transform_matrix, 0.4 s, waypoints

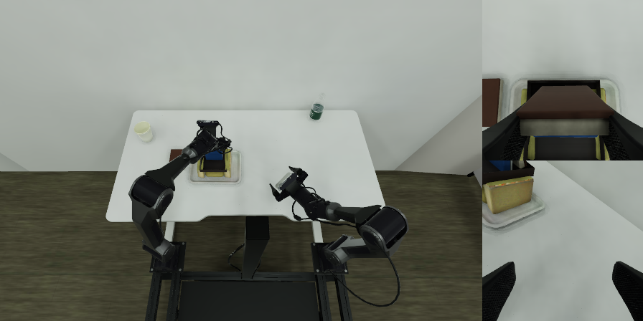R 284 -130 123, 77 40 -50, 60 -73 33, 99. L 417 152 158, 52 0 -86, 2 -100 1, 65. Camera -161 32 1033, 50 0 -87, 1 -100 1
right matrix: 0.235 0.599 0.766 0.284 0.551 -0.731 0.403 -0.130 0.801 0.328 -0.502 0.123; gripper: 0.099
left matrix: 0.857 0.022 0.515 0.417 0.024 -1.000 0.003 0.152 0.515 0.010 -0.857 0.158; gripper: 0.065

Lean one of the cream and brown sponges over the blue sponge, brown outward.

right matrix: 0.236 0.599 0.766 0.284 0.552 -0.731 0.401 -0.131 0.800 0.328 -0.503 0.123; gripper: 0.100
left matrix: 0.864 0.023 0.503 0.417 0.021 -1.000 0.009 0.152 0.503 0.003 -0.864 0.148; gripper: 0.024
